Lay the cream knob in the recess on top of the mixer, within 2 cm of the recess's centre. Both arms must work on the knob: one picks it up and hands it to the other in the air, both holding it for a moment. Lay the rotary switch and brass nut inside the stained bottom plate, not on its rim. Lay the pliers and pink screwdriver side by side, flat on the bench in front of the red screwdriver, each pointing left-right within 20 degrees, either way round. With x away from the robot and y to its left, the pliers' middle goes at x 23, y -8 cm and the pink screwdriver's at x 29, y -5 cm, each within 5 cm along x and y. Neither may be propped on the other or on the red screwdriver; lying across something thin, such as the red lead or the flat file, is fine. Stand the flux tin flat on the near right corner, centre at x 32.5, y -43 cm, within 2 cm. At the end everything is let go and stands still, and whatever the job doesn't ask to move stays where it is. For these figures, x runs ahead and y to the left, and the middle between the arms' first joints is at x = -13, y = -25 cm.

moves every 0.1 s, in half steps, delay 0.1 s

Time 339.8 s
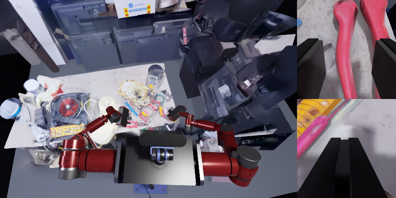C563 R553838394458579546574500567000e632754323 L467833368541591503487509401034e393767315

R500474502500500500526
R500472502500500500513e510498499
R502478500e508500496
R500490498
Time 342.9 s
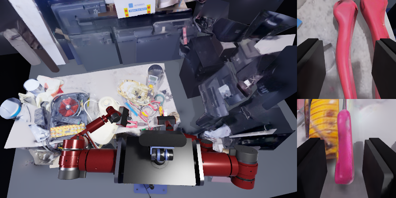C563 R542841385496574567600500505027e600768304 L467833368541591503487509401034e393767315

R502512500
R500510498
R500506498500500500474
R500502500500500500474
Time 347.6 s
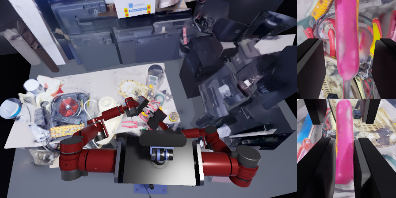C563 R509806378456553573563461567012e607757321 L500806385538591519438540433034e417753336

hold
L500500500500500500466
L500500500500500500466
L500500500500500500483e517522481
L500500500500500500490e523528473
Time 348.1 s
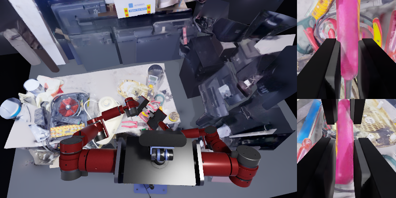C563 R508806378455552573563461567012e607757321 L500806385538591519438540433011e418753336

L504502496498500498490
L502500498500500498490
hold
hold
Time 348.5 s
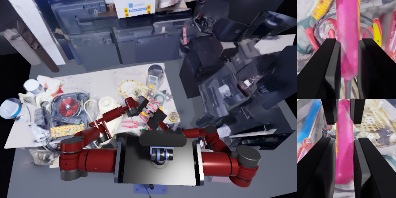C563 R509806378455553573563460567012e607757321 L500806385538591519438540433011e420756333

hold
hold
hold
R500500500500500500539
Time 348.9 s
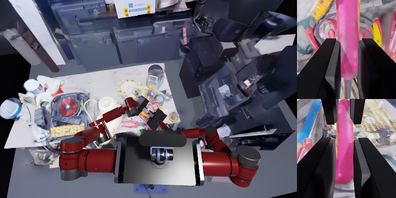C563 R508806378455553572563461567012e607757321 L500806385538591519438540433011e420756333

R500498500500500500539
R500498500500498498526
R500500498500498498505
hold
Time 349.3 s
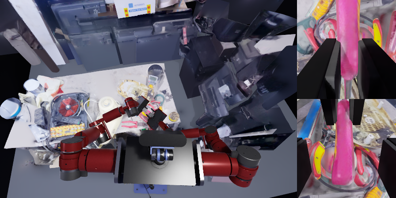C563 R509806378455553572562460567051e607756322 L500806385538591519438540433011e420757333

hold
R508498494e508502498
R527492479e532508498
R552484463e556510497
R569476451e574510494
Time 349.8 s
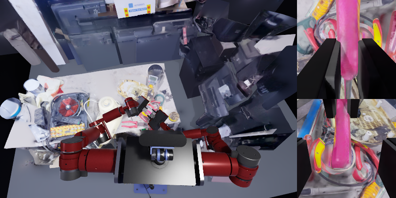C563 R513804375455553572562460567051e612757321 L500806385538591519438540433011e420757333

R576468454e577508490
R566466461e567506487
R543478476e543502490
R518494491e516500497
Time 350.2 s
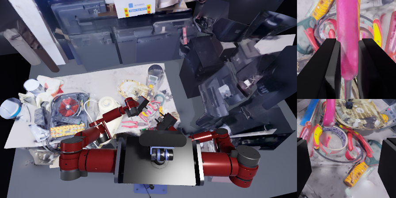C563 R526798366455553572562460567051e625759319 L500806385538591519438540433011e420757333

hold
hold
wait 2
L484518499492490498490e492510492
L442560495476462491490e470534466
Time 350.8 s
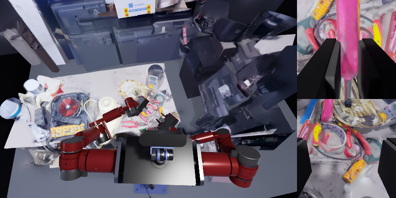C563 R528797365455553572562460567051e627759319 L500807385538591518439540431011e419758331

L395604487463434486490e445558437
L363628473457422488490e436564419
L362618465462428494490e440552419
L403578471476454499490e461532444
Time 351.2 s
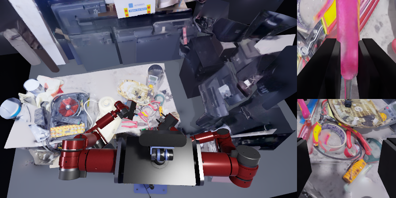C563 R528797365455553572562460568051e627759319 L477828382539591513484521404011e410767320

L461532484490484499490e483512477
L492506496
hold
hold
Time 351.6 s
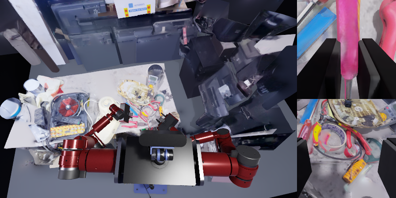C563 R528797365455553572562460568051e627759319 L468835379538592511497514401011e405771314

hold
L500512500
L500524500
L500528498
L500526500
L500522500
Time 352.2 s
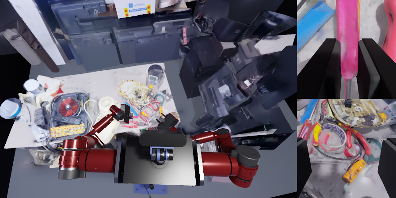C563 R528797365455553572562460568051e627759319 L468840379538592512497514401011e406771314

L500516498
L500512498
L500512500
L502506500500500500515
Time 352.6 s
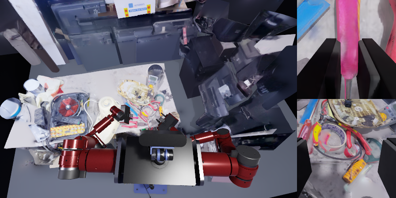C563 R528797365455553572562460568051e627759319 L468843379538592512497514401011e407771314

L502500500500500500515
L500500500500500500506
hold
L500488500
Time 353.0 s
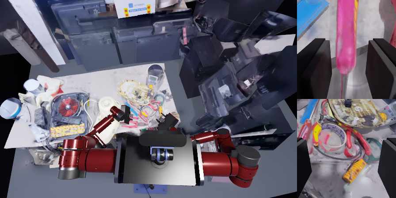C563 R528797365455553572562460568051e627759319 L468844379538592512497514401025e407771314

L500476500
L500474500
L500476500
L500476502500500500535
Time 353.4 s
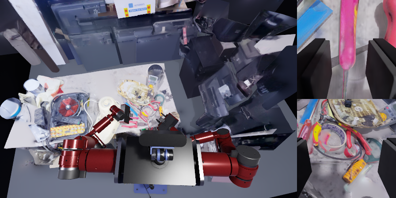C563 R528797365455553572562460568051e627759319 L469839379538592511497513401025e406771314

L500476502500500500535
L500488502502500500518
hold
hold
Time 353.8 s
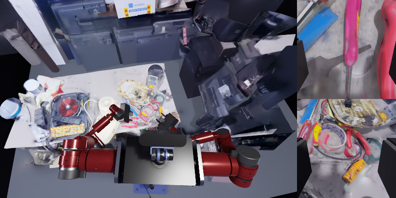C563 R528797365455553572562460568051e627759319 L469835379538592512497514401060e406771314

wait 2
L504494496498498502500e504498502
L514482491494498506500e517496511
L529464485491500512500e535490522
L537446482491498516500e547486530
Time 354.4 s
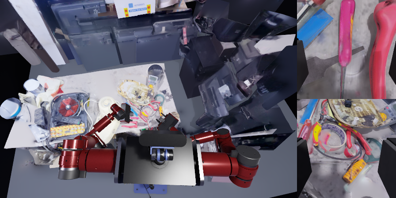C563 R528797365455553572562460568051e627759319 L470833377534594509498510401060e408770316

L535432484493494520500e554480533
L529422485495492524500e558476535
L525418489499492522500e558472535
L518422493503492520500e551474529
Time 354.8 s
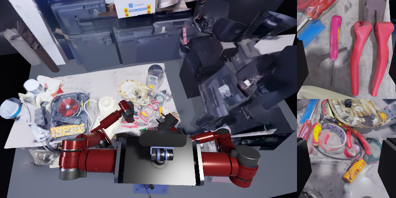C563 R528797365455553572562460568051e627759319 L475819373516599504502504400060e419766322

L512438495503492516500e541476522
L510460499502496508500e525484513
L506484502e512494505
L502496502
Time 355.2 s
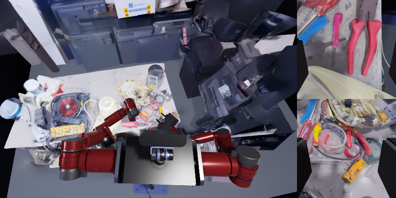C563 R528797365455553572562460568051e627759319 L477808372506600506506506400060e426762326

hold
hold
hold
hold
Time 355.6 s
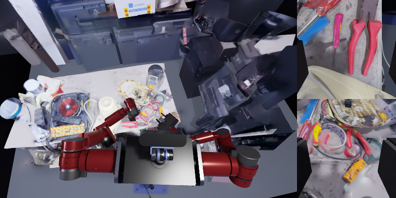C563 R528797365455553572562460568051e627759319 L477807372506600506506506400060e427762326

hold
hold
hold
hold
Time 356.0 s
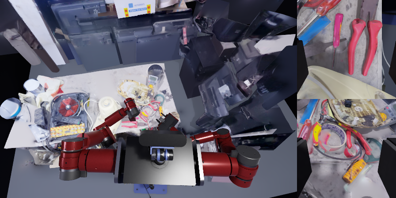C563 R528797365455553572562460568051e627759319 L477807372506600506506506400060e427762326

hold
hold
hold
hold
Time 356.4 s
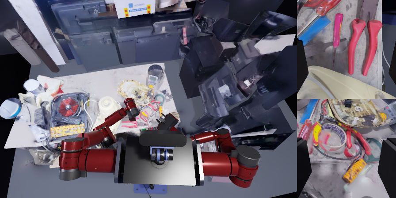C563 R528797365455553572562460568051e627759319 L477807372506600506506506400060e427762326

done
